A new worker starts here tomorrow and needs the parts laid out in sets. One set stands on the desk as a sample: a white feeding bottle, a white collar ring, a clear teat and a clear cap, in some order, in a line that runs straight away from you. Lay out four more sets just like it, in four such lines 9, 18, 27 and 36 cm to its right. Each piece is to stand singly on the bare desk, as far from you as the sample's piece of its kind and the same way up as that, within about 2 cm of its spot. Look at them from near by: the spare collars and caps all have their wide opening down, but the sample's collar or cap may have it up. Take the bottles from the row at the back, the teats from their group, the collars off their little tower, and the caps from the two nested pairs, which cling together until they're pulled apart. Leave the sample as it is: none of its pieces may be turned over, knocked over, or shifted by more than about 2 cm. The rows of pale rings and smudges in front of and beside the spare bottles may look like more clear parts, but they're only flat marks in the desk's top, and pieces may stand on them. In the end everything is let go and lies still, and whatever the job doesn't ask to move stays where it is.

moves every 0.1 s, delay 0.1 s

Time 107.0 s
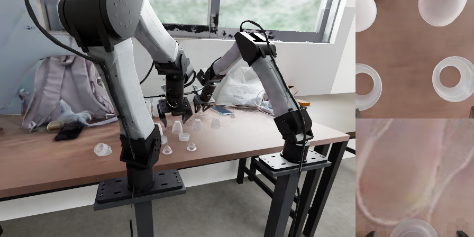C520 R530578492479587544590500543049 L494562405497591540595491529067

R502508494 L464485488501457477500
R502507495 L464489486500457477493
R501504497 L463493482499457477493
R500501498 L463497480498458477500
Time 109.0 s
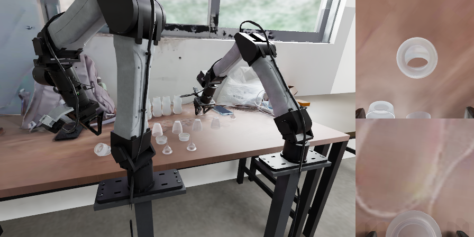C520 R531580490479588543590500543049 L433558377512596526419495558061

L496492505504498500500
L497493504503499501500
L498495503
L499497501
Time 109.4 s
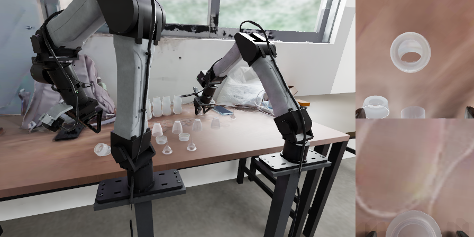C520 R531580490479588543590500543049 L433556378512595528418493556061

hold
hold
hold
R500499500500500500467 L501512502
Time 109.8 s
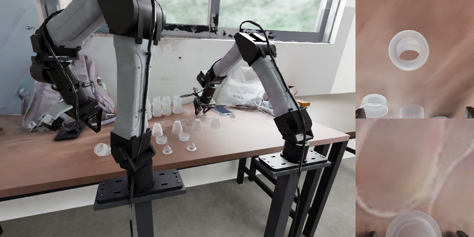C520 R531580490479588543590500543049 L432556378512595529418493556061

R500499501500500500467 L502524503500500499500
R500499501500500500485 L508544504499501497500
R500499501500500500486 L515560504498501494500
R500492501501500500486 L518556502497501492500
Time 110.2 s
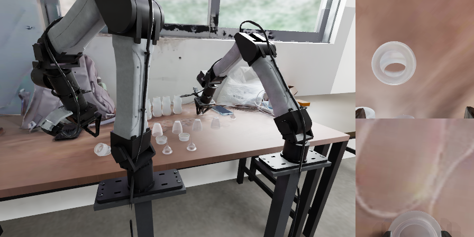C520 R530580490479588543590501543030 L430563380508595531418488555061

R500485501503500501486 L519544500497501492500
R500470497 L515526499498501495500
R500455492502498501490 L514516498498501496500
R500452469502493501490 L512511498498501496500
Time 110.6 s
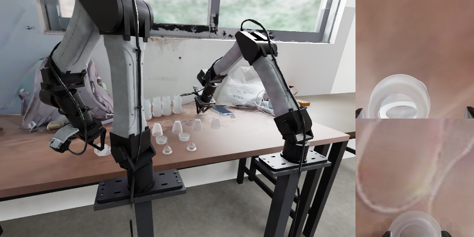C520 R531577489479588543590501543030 L432574381511595530417492555061

R498456449503488501490 L511510498498502497500
R498473428502484500490 L511510498498502497500
R493488419501480500490 L511510498498502497500
R491498415500478500490 L509508498498501497500
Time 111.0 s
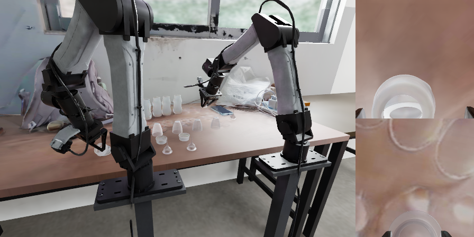C520 R534565472476587543587500549030 L433575381513595530417493556061

R493500415500478500490 L505505498
R494498417500478500490 L502502499
R494497417501479500490
R494498417500479500490
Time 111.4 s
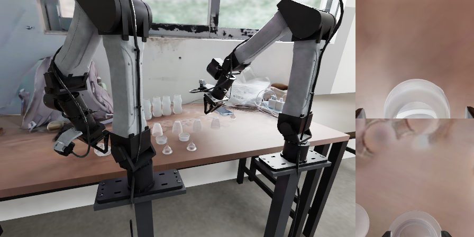C520 R534564444468587537575500566030 L434576381515595529417496556061

R496501415499479500490
R498507416499480500490
R499511417499481499490
R501529434498486499490
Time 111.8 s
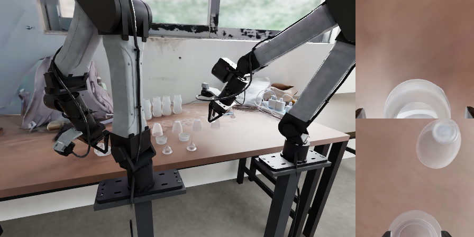C520 R533564415459587529557500582030 L435576381515595529417496556061

R502544453499492498490
R505545476499498497490
R506537489498501496490
R505522497499502496490
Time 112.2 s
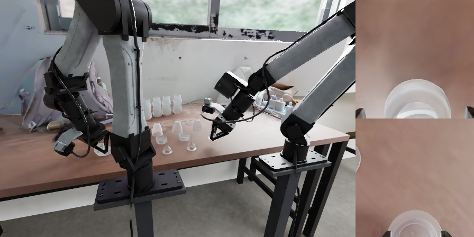C520 R532575400454586523548501588030 L435576381515595529417496556061

R505513497499501496490
R503507498500500497490
R502506498
R502506498
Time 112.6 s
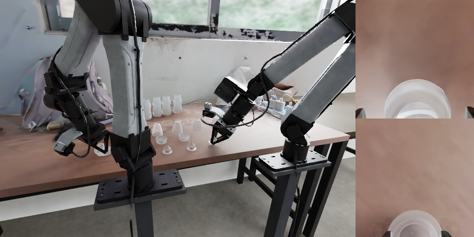C520 R533578399456587523549502587030 L435576381515595529417496556061

R502506498500499497490
R502505498
R501503499
hold
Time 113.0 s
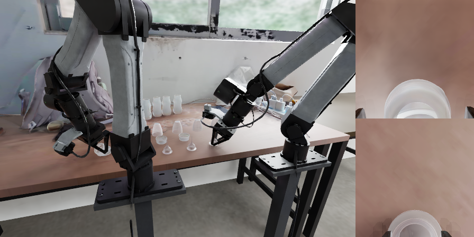C520 R533579399457587523549501587030 L435576381515595529417496556061

hold
hold
hold
R500500500500500500525 L500500500500500500468
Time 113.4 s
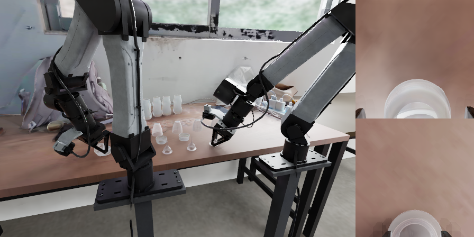C520 R533579399458588523549500587030 L435576381515595529417496556061

R500500500500500500525 L500501500500500500468
R500493500502500504516 L500500500500500500486
R499485500504500508500 L500500500500500500492
R499468503502502509500 L498497497500500500492
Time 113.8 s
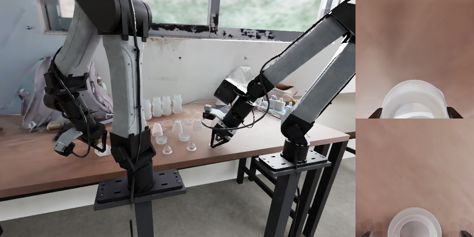C520 R534579399457587524549500587053 L435576381515595529417496556037

R499456505498503507500 L496493494500500500492
R497446516485511509500 L495484496503501506490
R490436529477519516500 L493475498506501511490
R490441532469522520500 L497461503509503512490
